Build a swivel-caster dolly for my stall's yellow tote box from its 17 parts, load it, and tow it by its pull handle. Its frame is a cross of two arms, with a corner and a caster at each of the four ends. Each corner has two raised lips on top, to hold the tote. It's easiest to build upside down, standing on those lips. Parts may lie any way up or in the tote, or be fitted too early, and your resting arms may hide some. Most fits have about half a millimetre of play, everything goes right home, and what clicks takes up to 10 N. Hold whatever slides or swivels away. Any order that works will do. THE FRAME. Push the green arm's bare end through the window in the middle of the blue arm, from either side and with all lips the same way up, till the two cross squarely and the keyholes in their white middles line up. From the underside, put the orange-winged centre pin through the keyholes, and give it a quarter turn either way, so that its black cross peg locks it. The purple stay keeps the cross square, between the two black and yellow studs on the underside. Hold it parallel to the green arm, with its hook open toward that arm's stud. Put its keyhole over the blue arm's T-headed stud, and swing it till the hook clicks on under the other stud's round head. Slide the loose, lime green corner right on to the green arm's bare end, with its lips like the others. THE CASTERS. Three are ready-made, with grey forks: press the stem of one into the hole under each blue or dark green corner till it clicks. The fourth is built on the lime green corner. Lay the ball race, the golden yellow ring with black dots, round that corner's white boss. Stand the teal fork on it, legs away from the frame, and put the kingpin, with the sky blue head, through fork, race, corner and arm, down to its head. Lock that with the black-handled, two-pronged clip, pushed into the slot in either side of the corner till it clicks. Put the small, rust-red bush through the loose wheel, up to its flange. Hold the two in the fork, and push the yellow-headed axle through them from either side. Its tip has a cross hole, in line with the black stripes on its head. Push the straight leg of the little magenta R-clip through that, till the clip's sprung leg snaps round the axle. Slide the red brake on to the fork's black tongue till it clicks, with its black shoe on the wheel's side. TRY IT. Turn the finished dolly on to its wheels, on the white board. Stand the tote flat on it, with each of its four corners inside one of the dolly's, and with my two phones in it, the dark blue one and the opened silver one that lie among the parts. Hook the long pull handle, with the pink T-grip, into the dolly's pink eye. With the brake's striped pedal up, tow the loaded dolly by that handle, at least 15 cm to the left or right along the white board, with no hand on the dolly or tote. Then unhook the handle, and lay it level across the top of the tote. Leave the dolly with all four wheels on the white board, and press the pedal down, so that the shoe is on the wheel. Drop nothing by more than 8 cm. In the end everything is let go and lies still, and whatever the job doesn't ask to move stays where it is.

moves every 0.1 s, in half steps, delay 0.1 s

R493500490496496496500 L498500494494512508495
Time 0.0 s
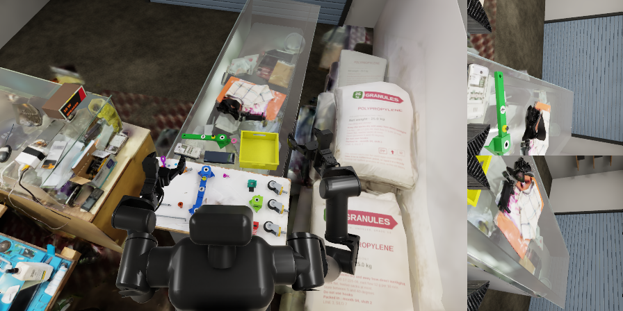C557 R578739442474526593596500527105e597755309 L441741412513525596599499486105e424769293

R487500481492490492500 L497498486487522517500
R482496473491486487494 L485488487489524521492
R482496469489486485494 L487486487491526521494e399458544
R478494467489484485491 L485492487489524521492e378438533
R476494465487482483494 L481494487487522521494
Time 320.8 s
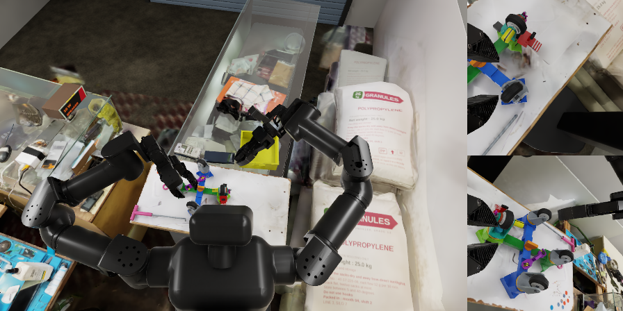C557 R509734394432556453470537588020e596682352 L464737364534593487415525453043e374698326

L514516507517530513500
L514524507515530513500
L512528507513530515500
L512534507513530515500
L512540507511532515500
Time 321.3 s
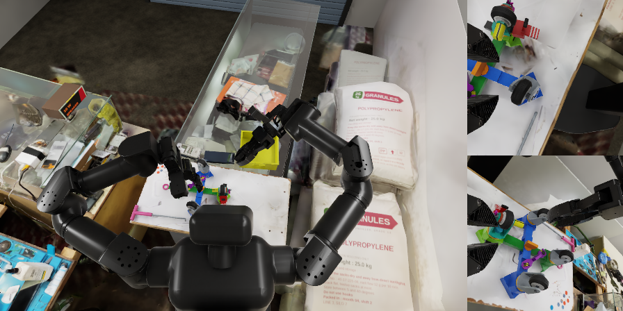C557 R509734394432556453470537588020e596682352 L467744366518598494403517481043e380698335

L510542503509530515500
L508538502507524512500e523484525
L508530502505520510500e517476521
L502522506505514510500
L504518502504512506500
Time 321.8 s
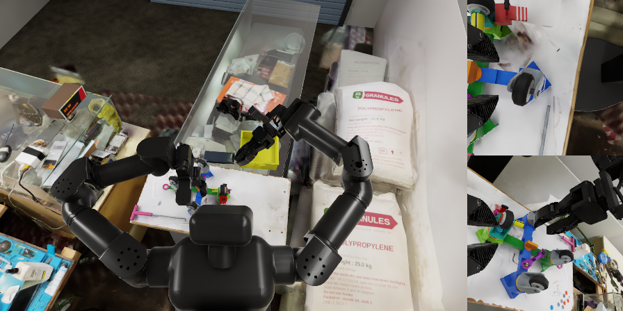C557 R509734394432556453470537588020e596682352 L469752368507600497400507501043e385697341

L504516502502510504500
L504514500502510504500e509478511
L502514500502510504500e510472509
L500512504504508506500
L502512502502506506500
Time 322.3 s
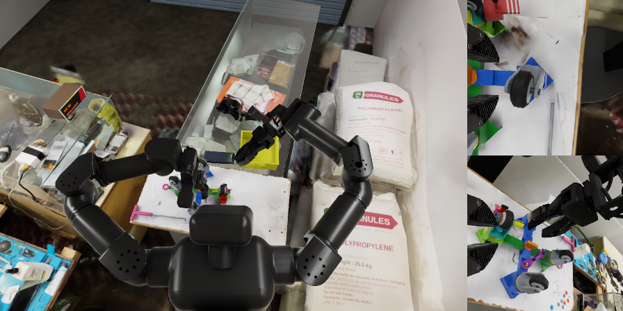C557 R509734394432556453470537588020e596682352 L470757368502600499401502511043e388694344

L502506500
Le502488500
Le500488498
hold
hold
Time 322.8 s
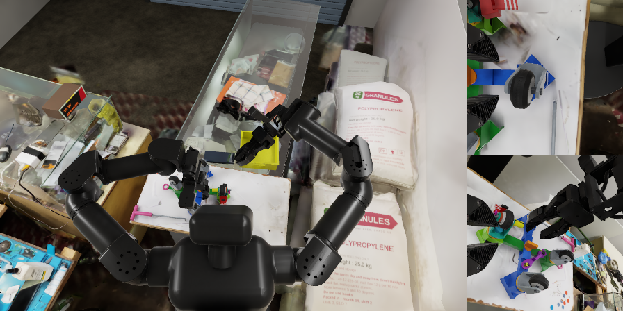C557 R509734394432556453470537588020e596682352 L470757369500600500401500512043e389693345

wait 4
L502514500
L502526500
L500530498
L500524498
L498520498e500490500
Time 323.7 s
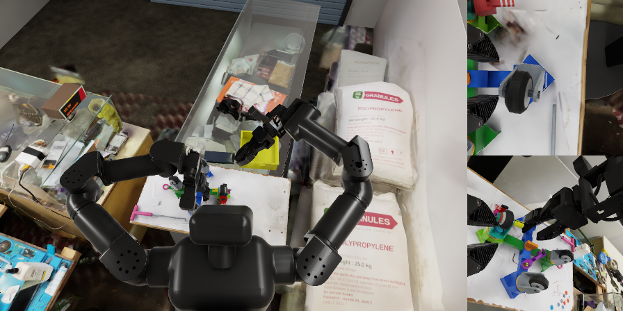C557 R509734394432556453470537588020e596682352 L470761368501600500401501513043e390695345

L498518500e500488500
L496514502
L500514500
L500514500
L498512500
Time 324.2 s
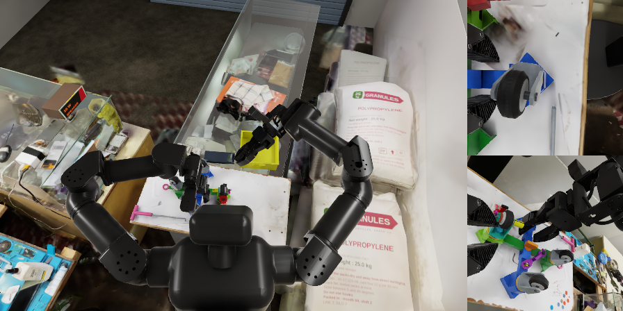C557 R509734394432556453470537588020e596682352 L470765368501600499401501513043e390694346

L498508500500500500460
L498504500500500500460
L498502500500500500467
L500502500500500500476
L500502500500500500476
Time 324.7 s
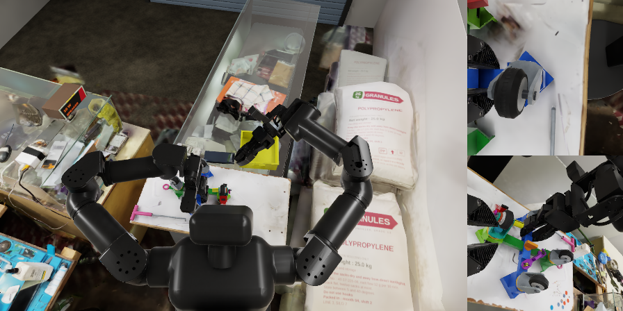C557 R509734394432556453470537588020e597682352 L470766368501600499401501513024e390694346

L498502500500500500476
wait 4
R504498498508500506500 L504474502496498496490
R508498496515500513500 L508444502492494492490
R510498497519500515500 L517436511489486485490
R508500494521498515500 L525444522485480479490
R508498492523498517505 L525452520479478479490
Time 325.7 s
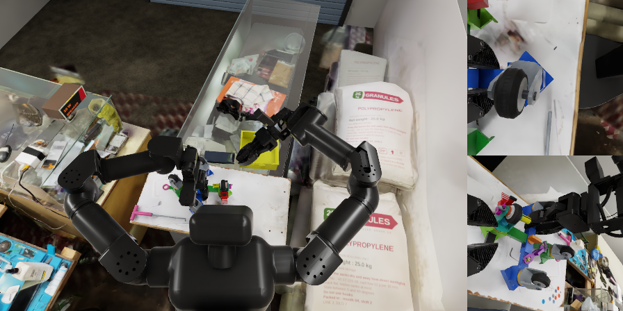C557 R511733394427556460468524592020e602684348 L472758368509599491401509506024e389693345

R510498493525498518505 L525452518479478479490
R512500493525498518500 L527454516479478479490
R510498493527498520500 L525454516477478479490
R512500493527500520500 L525454518475480480490
R513500491527500518500 L525454518475480482490
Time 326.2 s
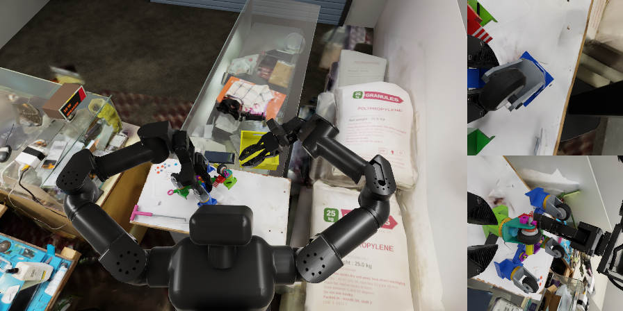C557 R513733393419551472465495593025e612689339 L479748371530591473405526483024e389693345

R513498491529500518505 L527456516475480482490
R512498493531498518505e526532464 L527458514473482482490
R514500493531500518507e522532465 L527458514473482482490
R512498493531502520505 L527458514471484484490
R515498491531500518500 L527460514471484484490
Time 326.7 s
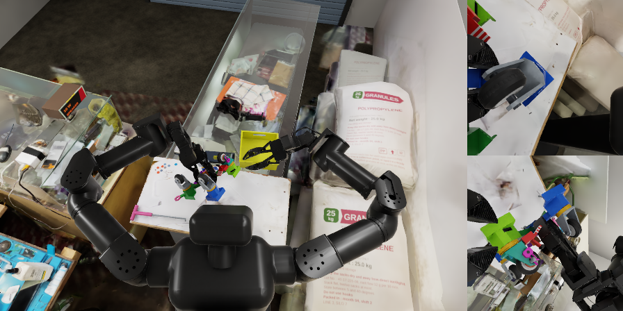C557 R517732392410542488469459586032e619696329 L485738374550575456415531457024e391696346

R514500493531500516500 L527462514471484484490
R514500495531502516500 L525462514469486484490
R516500495531504516500 L527462512469488484490
R516500495531504514500 L527466514469488486490
R516500497531504514500 L525466512467488486490
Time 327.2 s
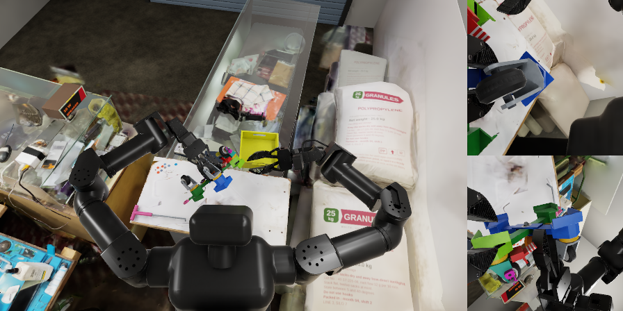C557 R520731390405531499477433571032e622700323 L491731376563555445425526440024e394699349

R516500497531504514500 L525466512467490488490
R516500497529504514500 L525466512467492488490
R516500497529504512500 L527466512467492486490
R516500497529506512500 L525470514467492486490
R514498499527506512500 L525470512465494488490
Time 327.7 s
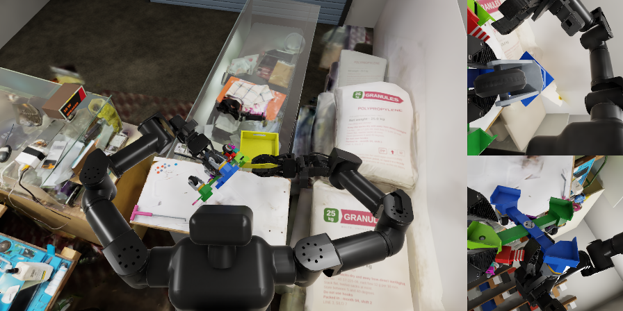C557 R523730389402516511490411545032e624702319 L498725379573527437433510426024e399704352

R514498497527506510500 L525470512465496488490
R508498498516504505500 L516478507481498491490
R506498498512502505500 L512480507482500493490
R506498498516504507500 L513474509479500491490
R508500496514504505500 L518476507481500491490
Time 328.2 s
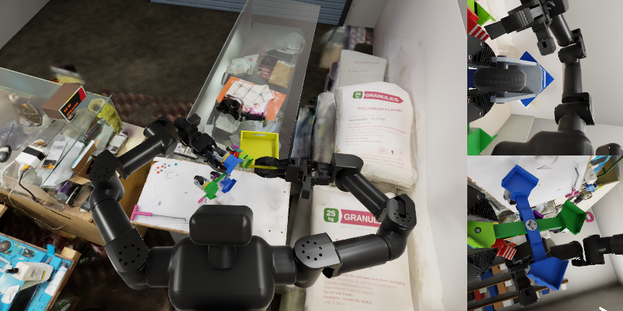C557 R526729388402507517498404529032e625702316 L502721381576507435435496424024e403708354

R504500498508502502500 L510480505488500493490
R502498500508502502500 L508480504488500493490
R504500500510502503500 L510476505484500493490
R504500498510502505500 L514478505482500493490
R504498500512504505500 L514476507483500491490
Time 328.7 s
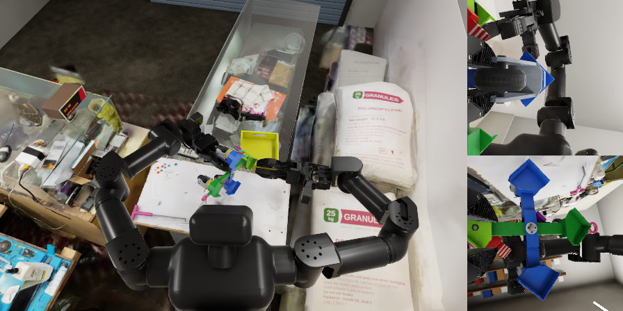C557 R527729388402502519502402520032e625702314 L505719382576496435435488425024e406710355

R502500500506502502500 L508480504488500493490
L502484500
L500484500
L500484500
L500484500
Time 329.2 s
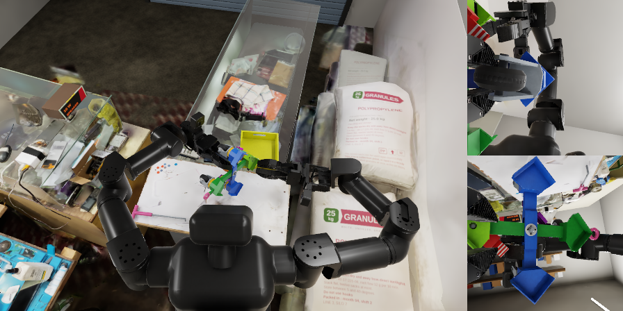C557 R527729388402501520503402518032e626702313 L506719383576491436435485425024e407712356

L500484500
L500490500
L500492500
L500494500
hold
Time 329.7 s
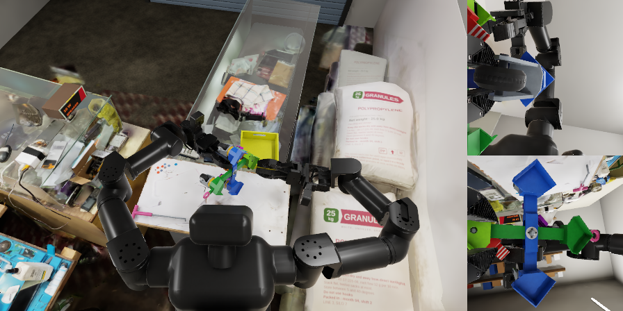C557 R527729388402501520503402518032e626702313 L506717383576490436435486425024e407712356

hold
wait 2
R494502498
R490502497
R470502500
R452502505
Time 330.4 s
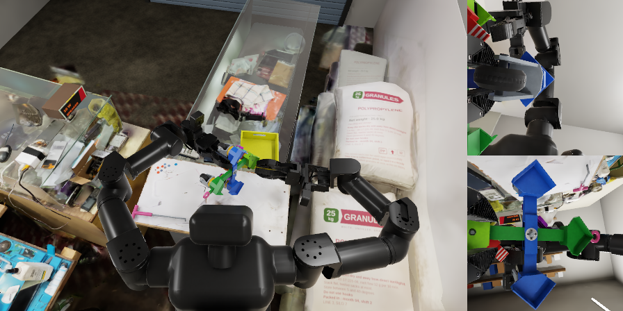C557 R526729388402501520503402518032e625702314 L506717383576490436435486425024e407711356

R446500505
R454502505
R462502504
R474502500
R480502499
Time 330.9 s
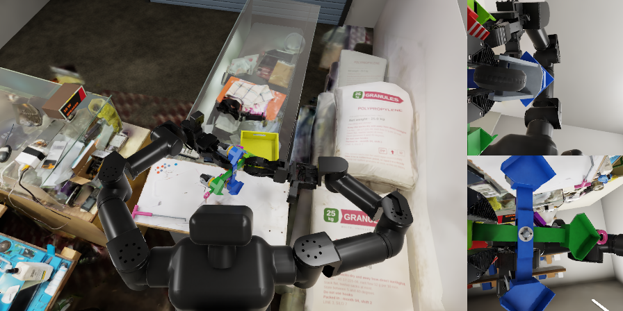C557 R515729390402500520503402517032e624704319 L506717383576490436435486425024e407711356

R480502501
R480502501
R484502501
R484502499
R488502499
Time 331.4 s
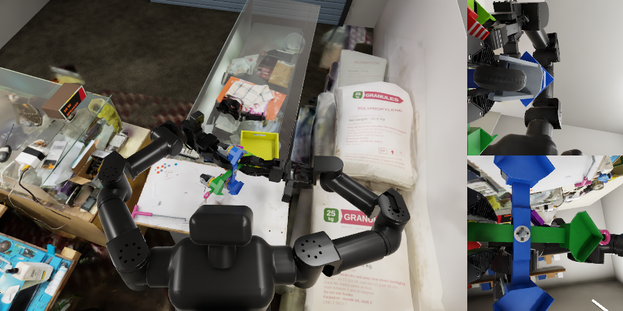C557 R510729391402500520503402517032e623704321 L506717383576490436435486425024e407711356

R488502499
R488504501
R492502498500500500467
R496502498500500500467
R498500498500500500476
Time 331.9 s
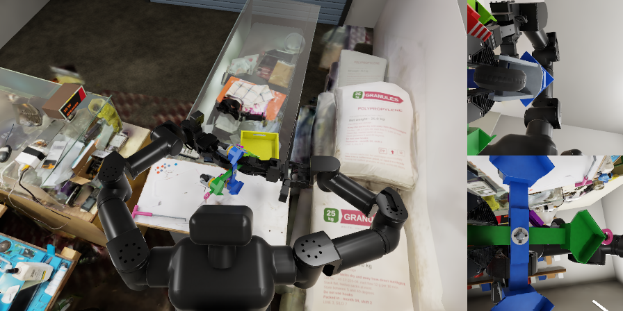C557 R508729391402501520503402518024e622705322 L506717383576490436435486425024e407711356

R500500498500500500477
R500500498500500500477
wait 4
L500502500502500500514
L500502500500500500512
L500502500500500500510
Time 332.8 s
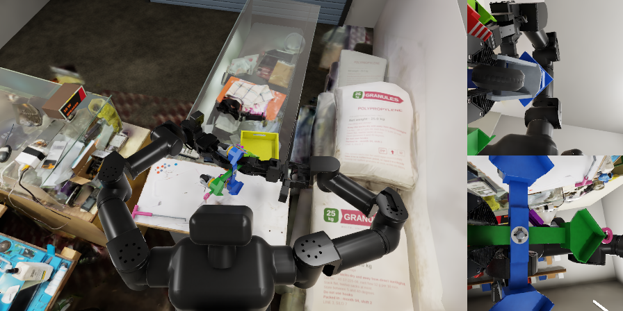C557 R508731391402502520501402518024e622705322 L506716383576490436435487425031e407711356

R500488502 L500506500
R500488502 L500506500
R500490502 L500504500
R500494502
R500496502
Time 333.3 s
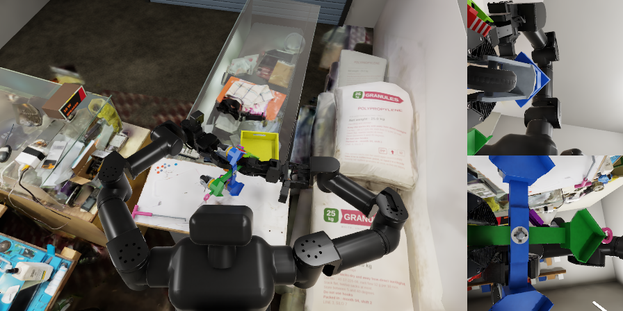C557 R508730391402501520503402518024e622705321 L506716383576490436435487425034e407711356

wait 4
R506498494 L494502504
R511498491 L489502509
R517500481494500498490 L485502513
R522504475490500495490 L485502515
R515508481492500496490 L477506521502500502500
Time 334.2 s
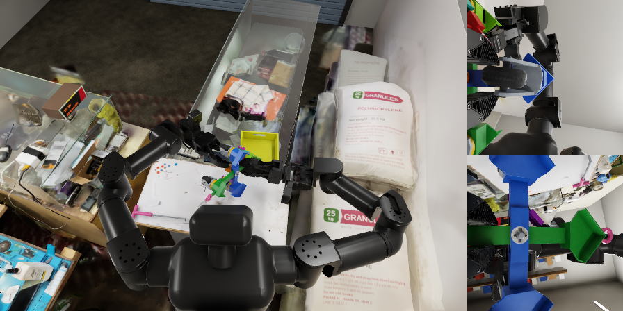C557 R511729388402502520502402521024e624704319 L503717385576490436435486425034e407711356

R507510490492500496490 L471508522506500504500
R500506494 L465514522513498513500
R500504496 L461520518521496521500
R500506496 L455522519523496525500
R500506498 L455522515523496525500
